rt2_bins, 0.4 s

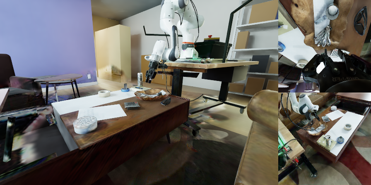R 538 74 156, 34 -2 -94, 15 99 3, 47. Camera 1119 895 330, -50 -83 -26, -86 51 0

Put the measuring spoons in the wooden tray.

0 128 128 130 128 129 128 120
